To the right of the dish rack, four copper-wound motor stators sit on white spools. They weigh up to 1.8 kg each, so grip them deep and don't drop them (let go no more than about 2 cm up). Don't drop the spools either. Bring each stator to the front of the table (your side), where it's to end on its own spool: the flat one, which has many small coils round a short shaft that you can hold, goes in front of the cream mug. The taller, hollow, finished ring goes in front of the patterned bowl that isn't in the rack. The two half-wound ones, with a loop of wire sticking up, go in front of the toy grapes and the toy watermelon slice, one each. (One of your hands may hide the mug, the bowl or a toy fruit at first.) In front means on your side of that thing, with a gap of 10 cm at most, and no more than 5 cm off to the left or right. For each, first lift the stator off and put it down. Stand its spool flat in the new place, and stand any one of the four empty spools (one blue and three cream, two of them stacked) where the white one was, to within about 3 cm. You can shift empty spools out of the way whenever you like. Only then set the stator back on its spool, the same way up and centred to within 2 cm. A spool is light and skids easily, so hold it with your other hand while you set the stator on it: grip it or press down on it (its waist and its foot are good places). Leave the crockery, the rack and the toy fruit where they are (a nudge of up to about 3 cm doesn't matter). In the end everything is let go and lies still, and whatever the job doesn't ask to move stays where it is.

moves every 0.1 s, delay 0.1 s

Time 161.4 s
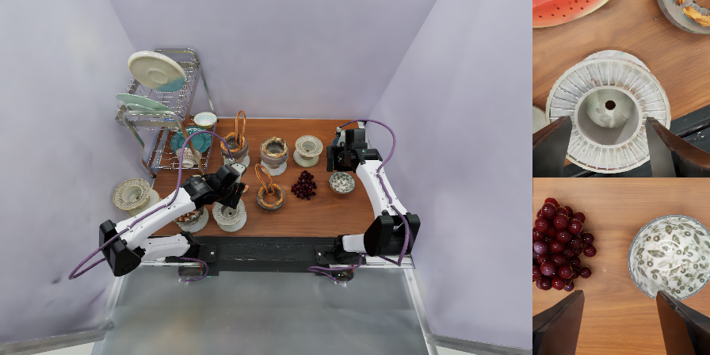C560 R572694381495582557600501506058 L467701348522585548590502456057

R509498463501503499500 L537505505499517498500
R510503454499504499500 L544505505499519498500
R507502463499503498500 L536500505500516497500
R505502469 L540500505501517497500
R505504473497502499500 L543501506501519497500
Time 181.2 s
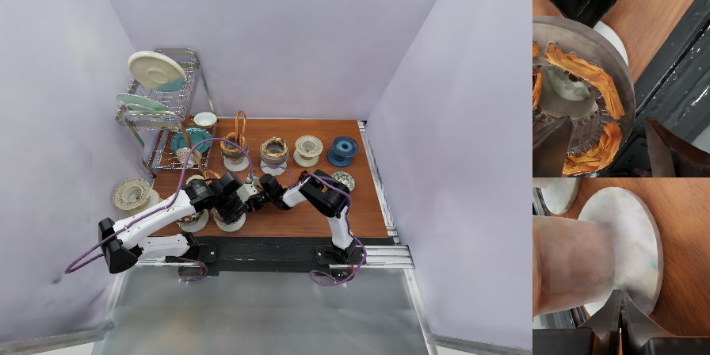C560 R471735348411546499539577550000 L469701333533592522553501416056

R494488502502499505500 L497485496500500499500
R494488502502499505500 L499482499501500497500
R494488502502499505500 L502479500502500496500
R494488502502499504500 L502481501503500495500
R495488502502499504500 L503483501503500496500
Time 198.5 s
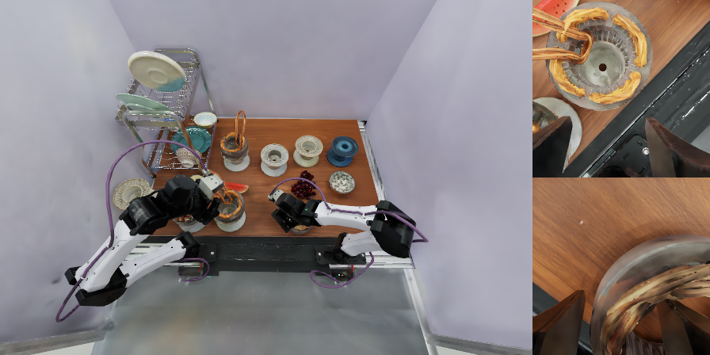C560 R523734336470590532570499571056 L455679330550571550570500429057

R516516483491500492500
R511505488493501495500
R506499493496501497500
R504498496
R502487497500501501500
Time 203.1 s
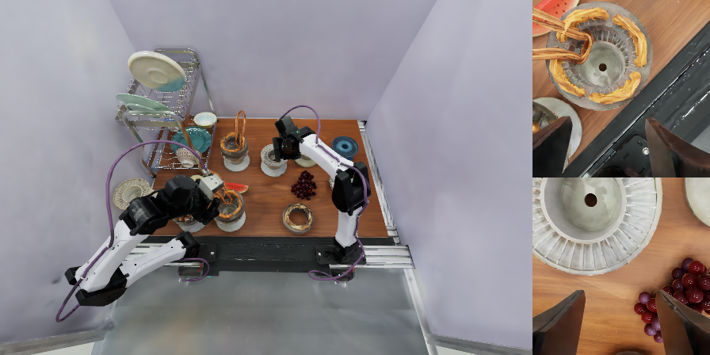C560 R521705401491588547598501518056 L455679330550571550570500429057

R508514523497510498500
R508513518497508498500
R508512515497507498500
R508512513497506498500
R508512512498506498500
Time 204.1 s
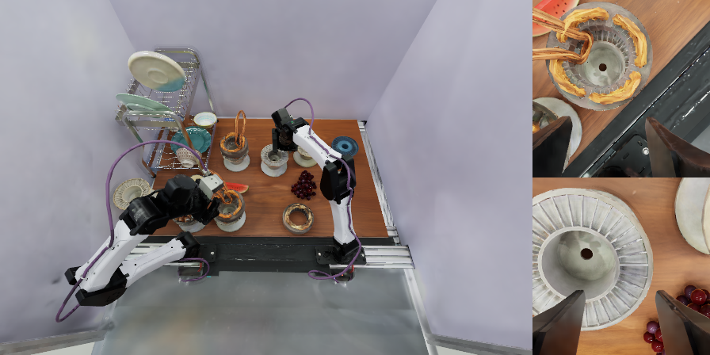C560 R520708413497588547600501505056 L455679330550571550570500429057

R509511504497503498500
R510510502497502499500
R509510502498502499500
R509510503498502499500
R507510502498502499500
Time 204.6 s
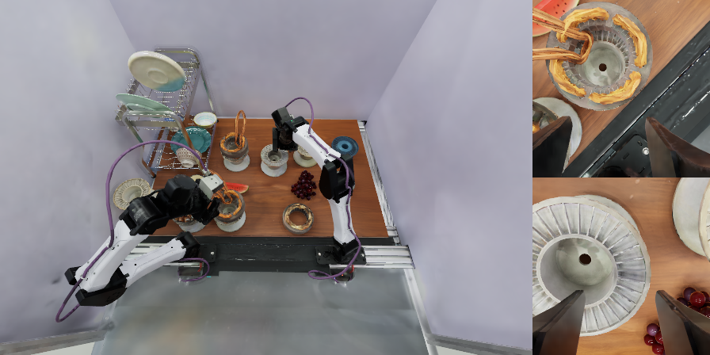C560 R520708414498588547600500503056 L455679330550571550570500429057

R504510500
R501508499
R500504498
R500502499
R500502498
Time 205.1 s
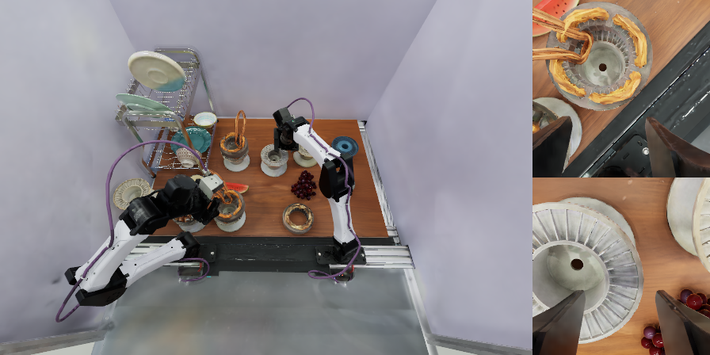C560 R522710415500589546600500502056 L455679330550571550570500429057

R500502499
hold
hold
R499498501
R499498501
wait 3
R501505499499500500500
R502512496498500500500
R502518497497500500500
R501520497496500500500
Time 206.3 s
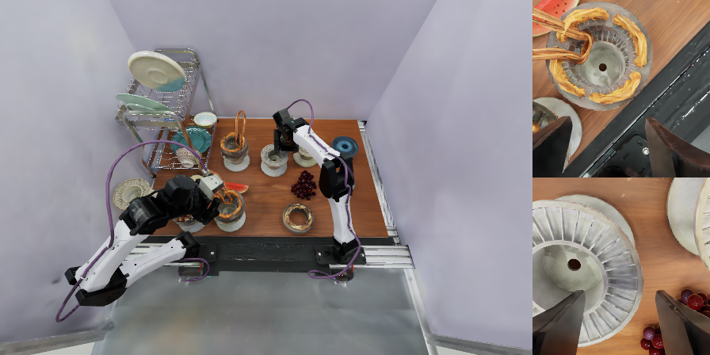C560 R522713414500590544600499502056 L455679330550571550570500429057

R499514501497500501500
R499514502497500501500
R499514501497500501500
R499513501497499501500
R498512501497499502500
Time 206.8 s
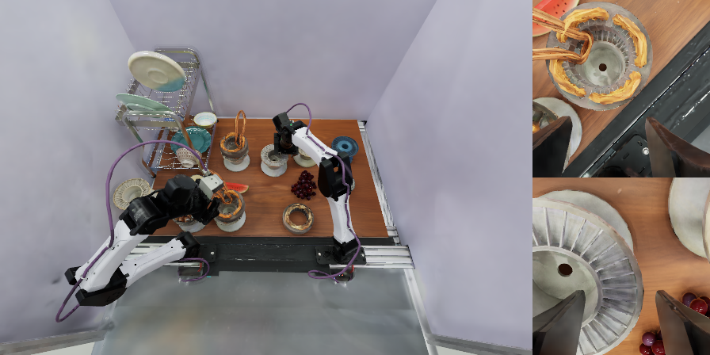C560 R523717414502591542600498501056 L455679330550571550570500429057

R498512501497499502500
R499512501496499502500
R499510500497499502500
R498506500497499502500
R498503500
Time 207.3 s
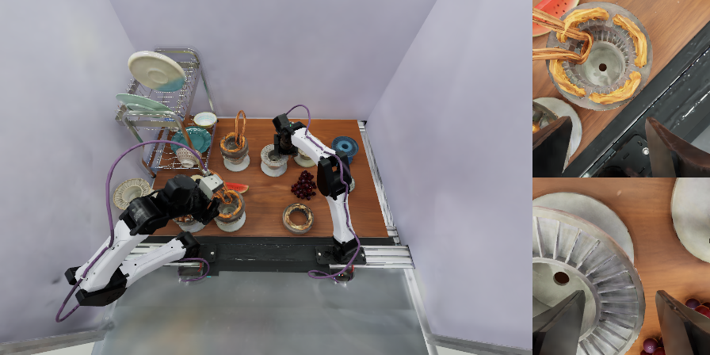C560 R523720415502591541600498501056 L455679330550571550570500429057

R497502500
R497502500
R497501500
R498500500
R499498501
R499496501
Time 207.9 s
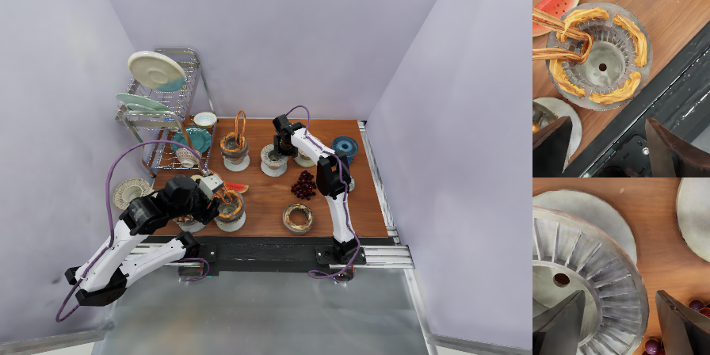C560 R523722414500592539600499501056 L455679330550571550570500429057

R499496501
R500498499
hold
R501501498
R501501498
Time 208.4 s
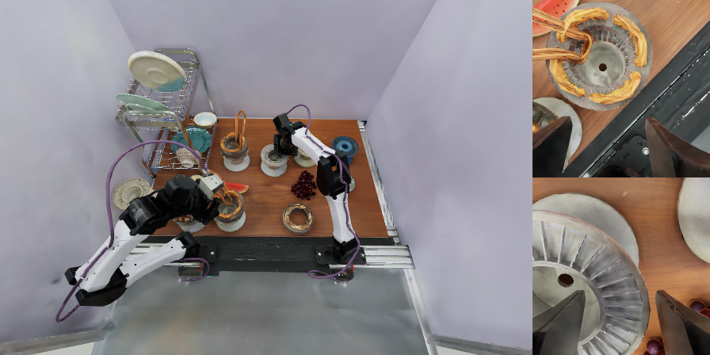C560 R522721415499592539600500501056 L455679330550571550570500429057

hold
hold
hold
R500500499500500499460
R500500499500500499460
R501500499500500499460
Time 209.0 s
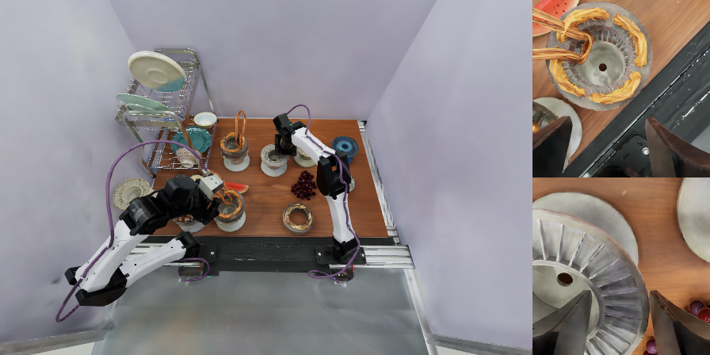C560 R522721415499592539600500501042 L455679330550571550570500429057

R502500500500500499463
R502500500500500499463
R501500500500500499463
R501490500
R501480500
R502463499501502500490
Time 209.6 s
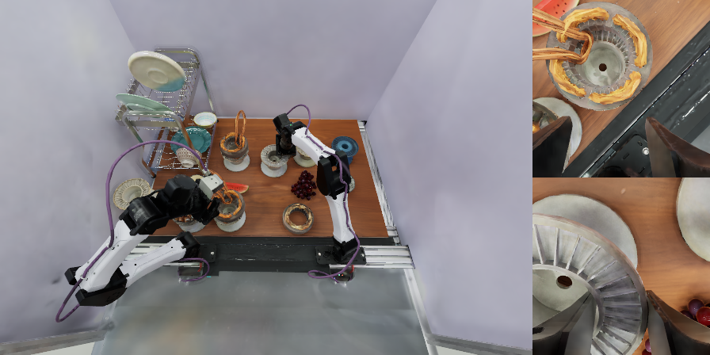C560 R523721414500593538600499502038 L455679330550571550570500429057

R502448499502503501490
R506438493502503501490
R511433486501504501490
R521443473499504500490
R530450463498504500490
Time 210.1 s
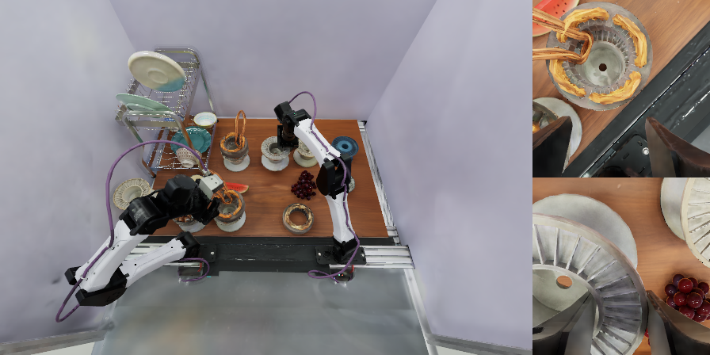C560 R524704413500592539600499501038 L455679330550571550570500429057

R536458459499504501490
R539459460502504502490
R537461465505503503490
R524470477505502504490
R521477480505501504490
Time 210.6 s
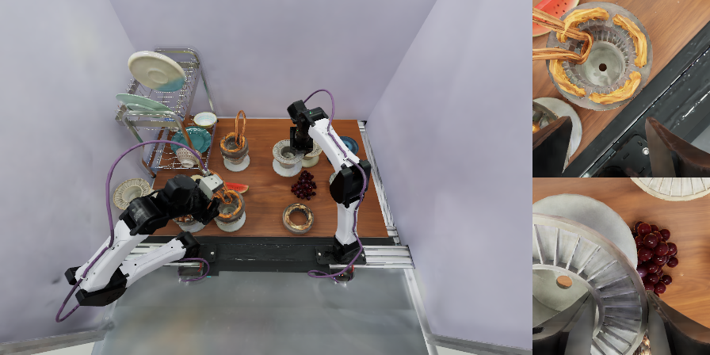C560 R537693399505594534600496497038 L455679330550571550570500429057

R522482480505500504490
R529485473503500503490
R522481480505500504490
R521479481507499505490
R521483479506498505490
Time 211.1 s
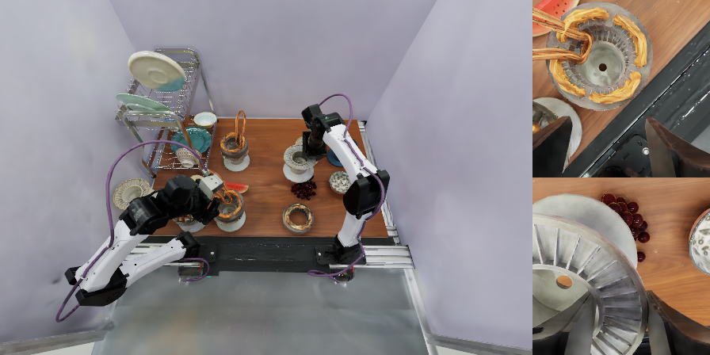C560 R548689390506594534600495495038 L455679330550571550570500429057

R527488473504498505490
R521488480504499504490
R521487481505499504490
R521489479505498504490
R526493472503497504490
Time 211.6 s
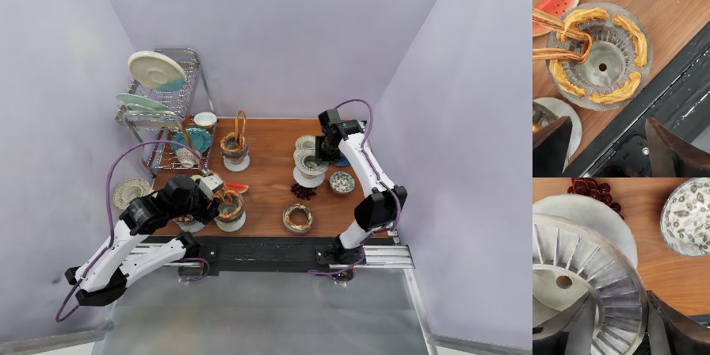C560 R558686382506593536600496494038 L455679330550571550570500429057

R521492479504498504490
R521491479504497504490
R521493477503496504490
R526497471501496504490
R521496476501497503490
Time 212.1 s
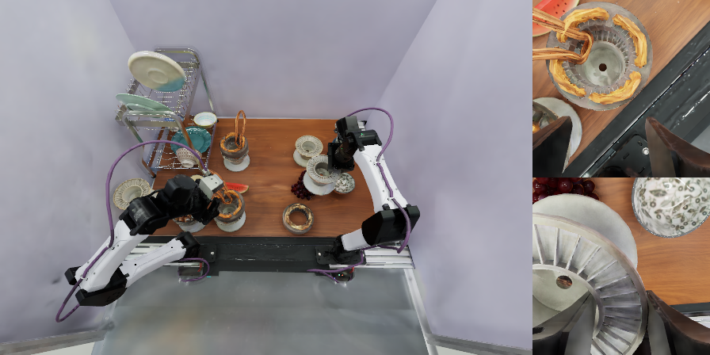C560 R570685372505593536600497494038 L455679330550571550570500429057

R520497475501496503490
R520500474500495503490
R524504469499495504490
R519502474500496503490
R518503475500495503490
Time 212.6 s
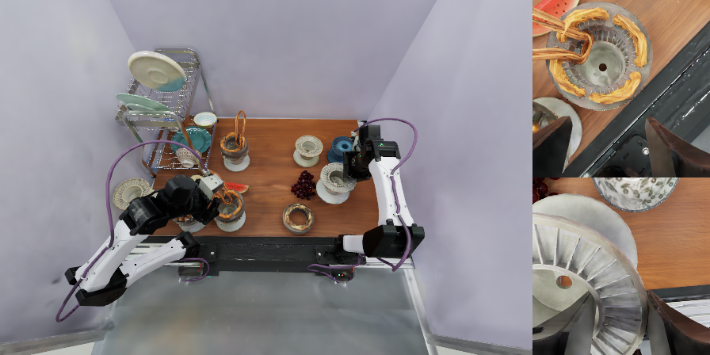C560 R581685363506594535600496493038 L455679330550571550570500429057

R518506475500494504490
R523510471499494504490
R518508476499495504490
R516510479500494503490
R516513480501494504490
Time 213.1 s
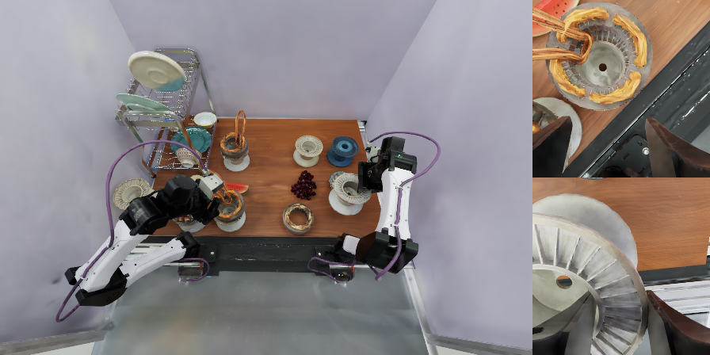C560 R594687351506595532600496492038 L455679330550571550570500429057

R515515482501494504490
R516522485503496503490
R511529492505494503490
R506529497506495503490
R506532502508496502490
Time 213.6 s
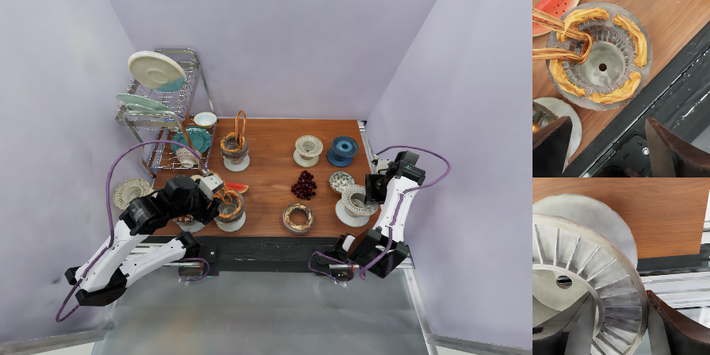C560 R602696342503596527600498493038 L455679330550571550570500429057

R505534508511496501490
R503539509512497501490
R502528510511498500490
R502523514511498500490
R502518516512498499490
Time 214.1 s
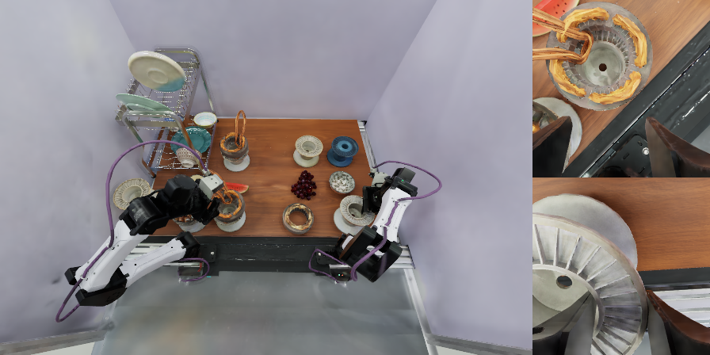C560 R603710339502596529600500494038 L455679330550571550570500429057

R501520514511499500490
R499518511510499501490
R499513511509499501490
R499510512509499501490
R498509511508499501490
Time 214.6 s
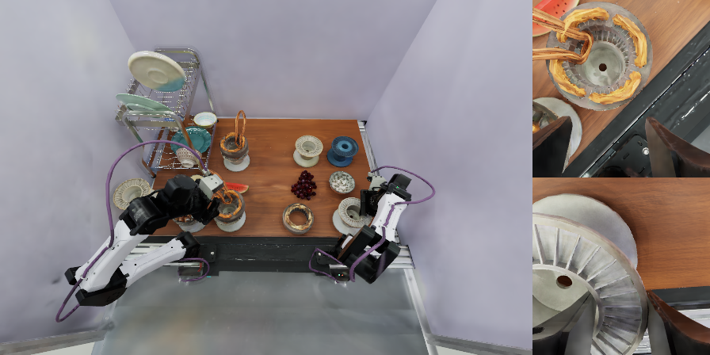C560 R604717340503594533600499494038 L455679330550571550570500429057

R498509510507499501490
R497509509507499501490
R497508509507499502490
R497507509507499502490
R497505508506499502490
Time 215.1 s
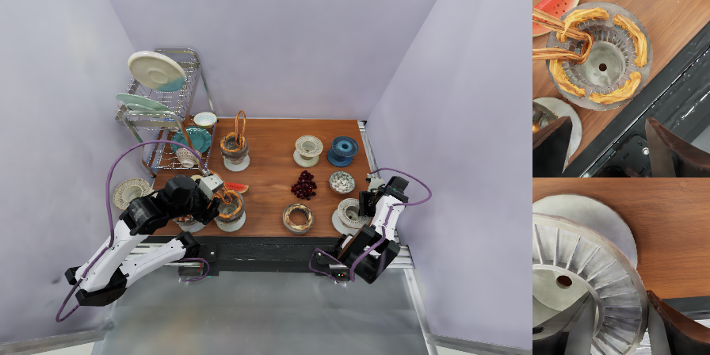C560 R605720341504594535600498494038 L455679330550571550570500429057

R496504507505499502490
R496503506504499502490
R496503505504499502490
R496503505504499502490
R496503504503499502490
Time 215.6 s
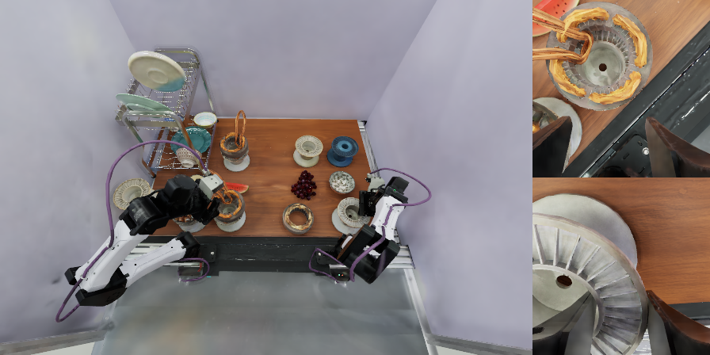C560 R605721342503593537600499494038 L455679330550571550570500429057

R497502502
R497502502
R497502502
R497502502
R497502502
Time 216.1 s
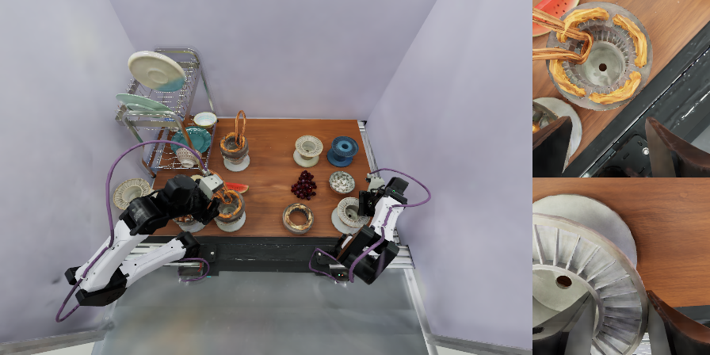C560 R604721342503592538600499494038 L455679330550571550570500429057

R497502502
R497502502
R497502502
R497502502
R497502502
R497502502501499501521 L490500503500496500500
R497502502501499501521 L479501506499493501500
R497493502502500501520 L466502509498489502500
R501480500503500500500 L460502506497490502500
R503473500503501499500 L464502502497494502500
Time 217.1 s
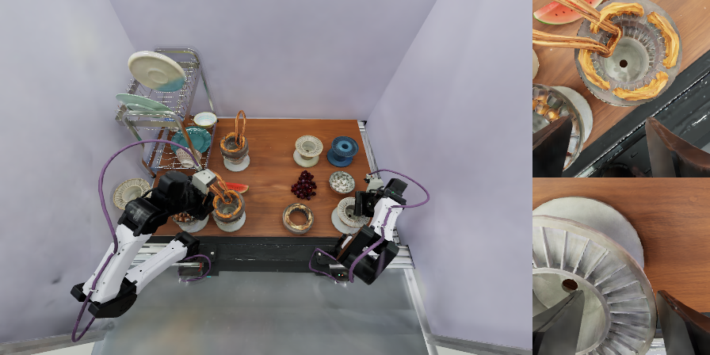C560 R603722343500592540600502495058 L447679335541572557581501441057

R503462500504500498500 L467499500497498501500
R502456500505499497500 L471499500497501500500
R500453498505498498500 L470500503496501499500
R489459495504495498500 L470501504497500499500
R478466492502492499500 L472500505498500499500
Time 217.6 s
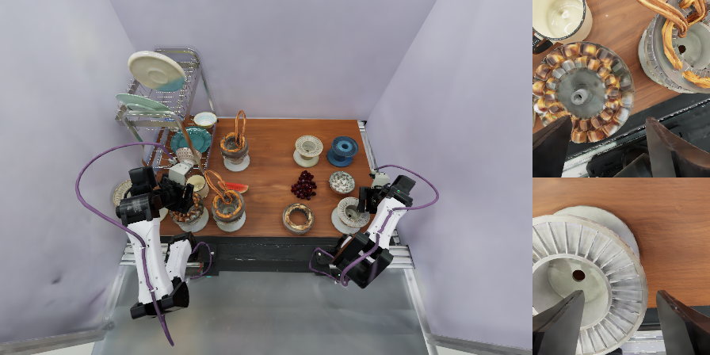C560 R603711344501588548600501496058 L427681339523576560592502462057

R469473489501490500500 L472498506499499499500
R461476488501488500500 L472497508500497499500
R457476488501488500500 L470498509499495498500
R454477487502488500500 L470499510499493498500
R465481488501493500500 L478497509501495499500
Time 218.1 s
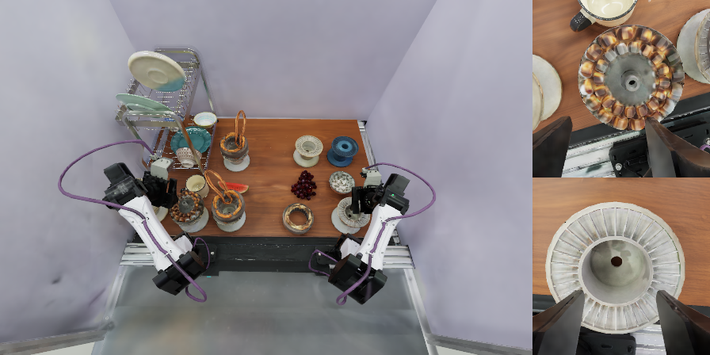C560 R591704342493585552599500512058 L412682342515580558596501473057

R467482489500496500500 L475496511501494500500
R467483490500498499500 L470497512501492501500
R462482491500497499500 L463497513501489501500
R476483492 L470497511501491501500
R487484495501507497500 L471499510500490501500
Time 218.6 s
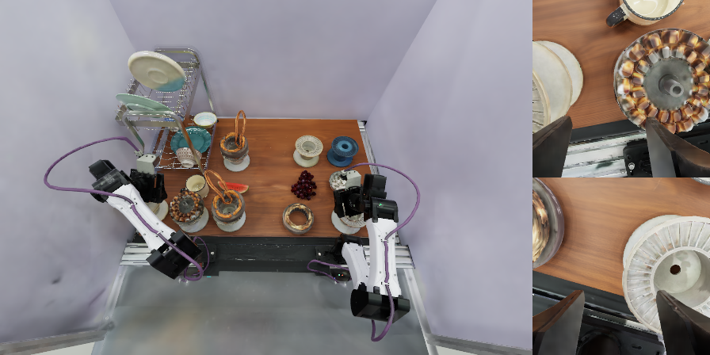C560 R572700340480583552595503532058 L400684345510582557599499484057

R495485498502510497500 L474499509500490501500
R494486500502508496500 L473498508500489501500
R495485501503507497500 L474500508500490500500
R500484504504508497500 L480499507500491500500
R504484505505508497500 L484497506501493500500
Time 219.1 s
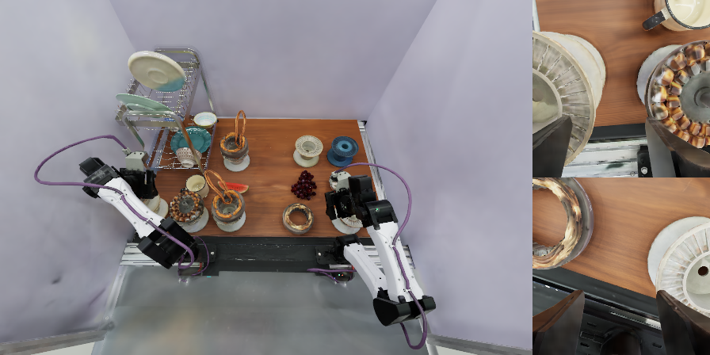C560 R565699337479584550594504533058 L390686348504583555600499495057

R507485506505508496500 L487496505501494501500
R508485506505506496500 L488496504501494500500
R508485506505506496500 L489497504501494500500
R508485506505505497500 L489498504501494500500
R507486506505505497500 L489497504501495500500
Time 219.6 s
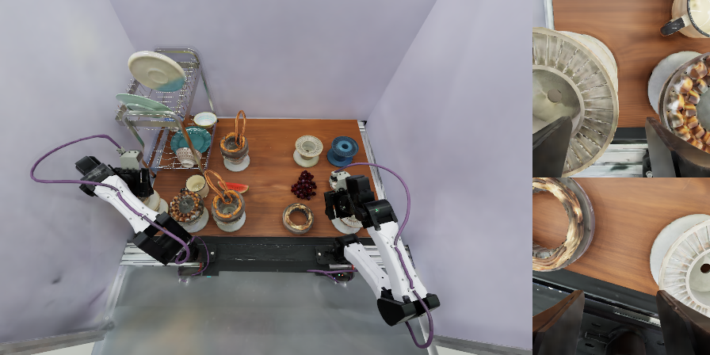C560 R565699337481584551595504530058 L385687349500584555600500501057

R506488504504504497500 L492497504501495500500
R506494502502503497500 L494496503501496499500
R504499500 L497495502
R503501499 L499495502
R501501498 L499495501
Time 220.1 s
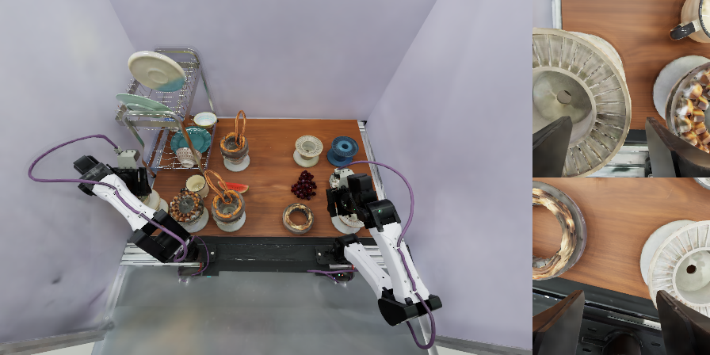C560 R567695339485581556596500526058 L383687350498584554600500504057

R500501498 L500495502
L500496501
L501498501
hold
hold
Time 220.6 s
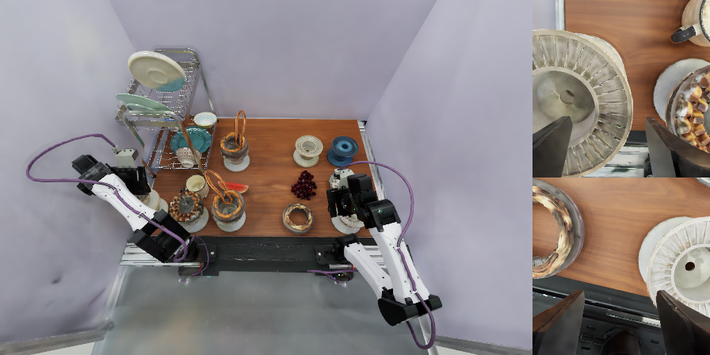C560 R567695339486582555597499526058 L383686350497583555600500506057

hold
L502506497
L503512493
L504518495
L505522497
L505520502501503501500
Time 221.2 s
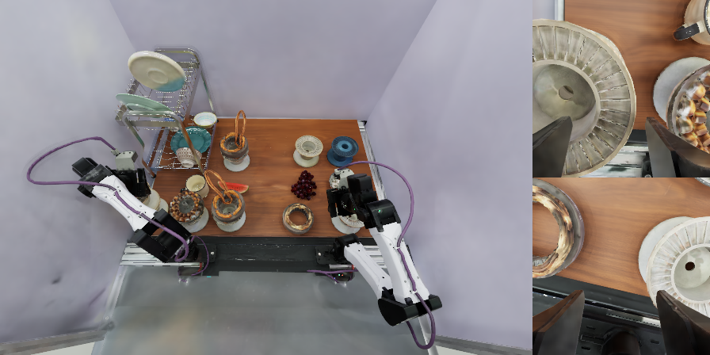C560 R567695339486582555597499526058 L382689349497584554600498508057

L503516504501503502500
L503512504501503502500
L503511504501503502500
L504511505501503501500
L504513505
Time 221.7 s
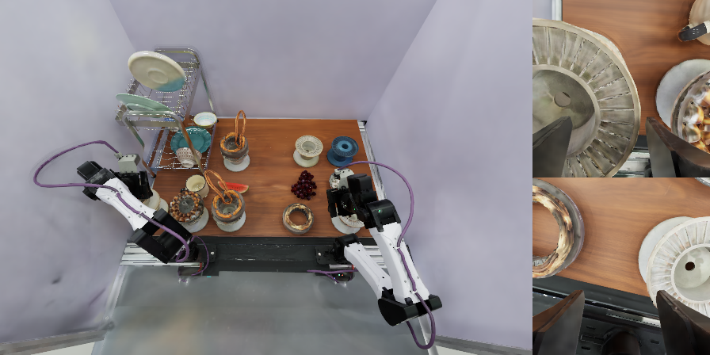C560 R567695339486582555597499526058 L382693350497584555600499508057

L505513505
L505511504
L505509502
L505507501
L506507501
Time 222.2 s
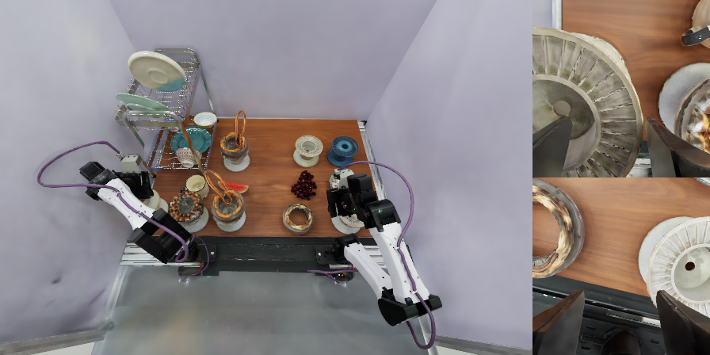C560 R567695339486582555597499526058 L381695351496583555600500507057

L506507500
L506507500
L506506500
L504503500
hold
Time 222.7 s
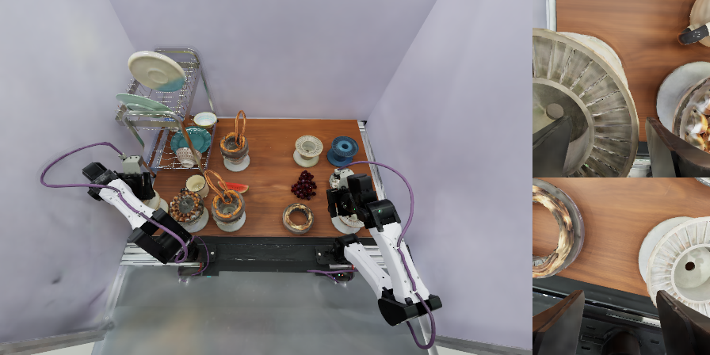C560 R567695339486582555597499526058 L383697351498584555600498506057

hold
hold
hold
hold
hold
L500500500500500500460
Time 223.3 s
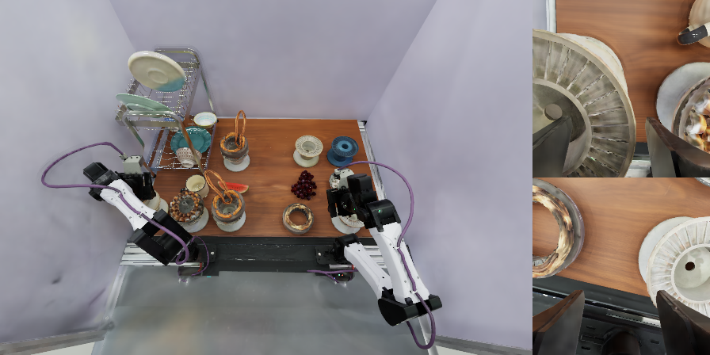C560 R567695339486582555597499526058 L383697351497583555600499506057

L500500500500500500460
L500500500500500500460
L502502498499499499464
L502502498499500499463
L502502498499500499463
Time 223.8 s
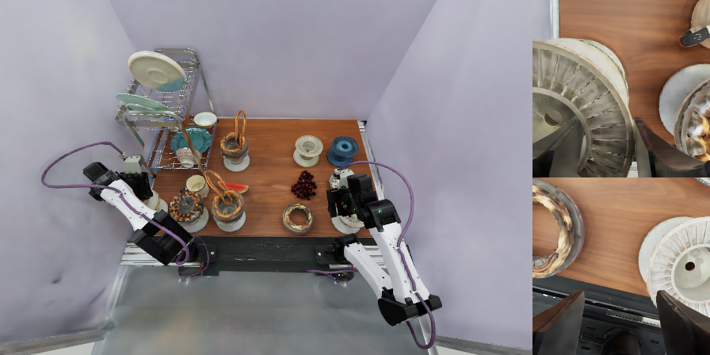C560 R567695339486582555597499526058 L382696351496583556600501505037

L502492498
L503482498499501499490
L511466498500504499490
L517450501502506500490
L529439505505509502490
L542437505505511501490
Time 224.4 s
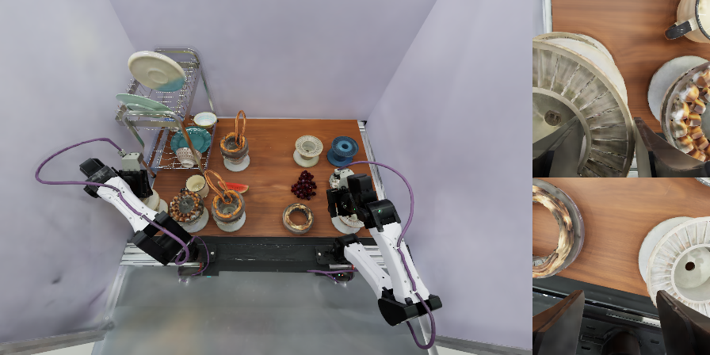C560 R567695339486582555597499526058 L386689350499584555600499503037

L554440503506511500490
L560440500506509499490
L562443499507507499490
L562445498507505499490
L553455498506503500490
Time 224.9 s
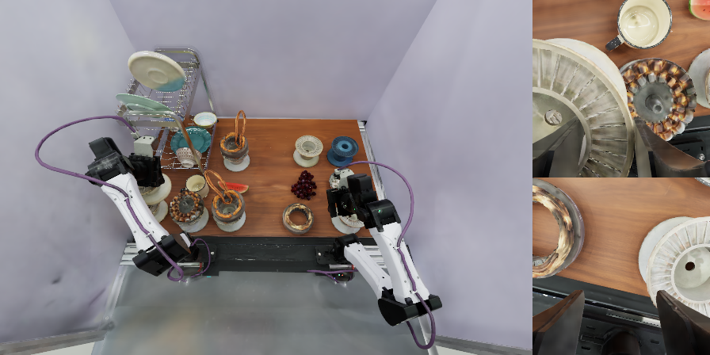C560 R567695339486582555597499526058 L407668353510580559599499485037

L543462498505500500490
L535468500505498500490
L520474502504495501490
L520475506506495501490
L522475509506496502490
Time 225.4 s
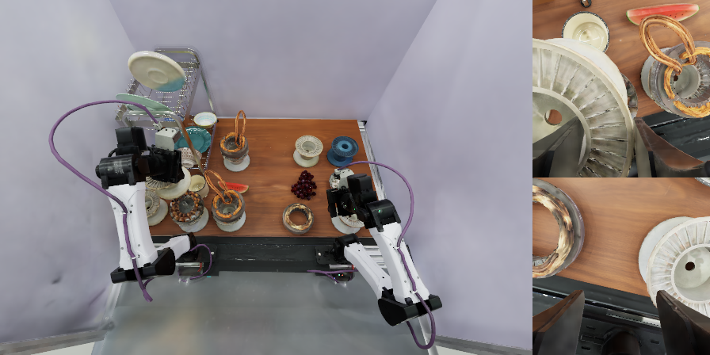C560 R567695339486582555597499526058 L427658351518578560597497475037

L531473512507499502490
L523475513507498501490
L521476515508495501490
L523477517508495501490
L531475519508498501490
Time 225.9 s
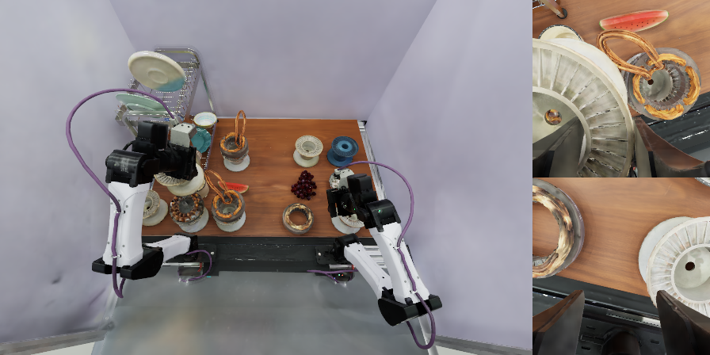C560 R567695339486582555597499526058 L439653352522578559595496469037

L525477518508498500490
L523480521508496500490
L525482521508497500490
L535480523508500500490
L528481521508499499490
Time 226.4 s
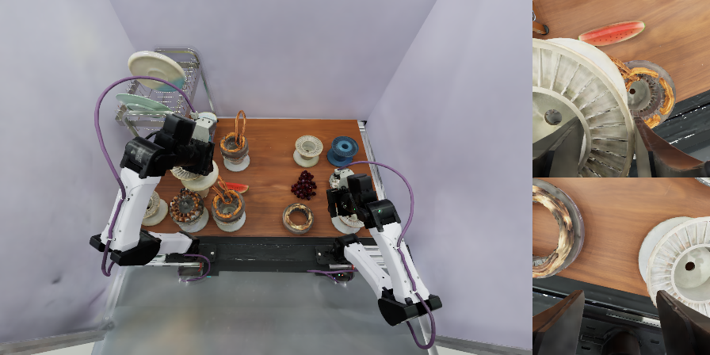C560 R567695339486582555597499526058 L454650355525578558593498463037

L528484524508499499490
L529486524508500499490
L536485528508502499490
L531485526508501498490
L531489528508501498490
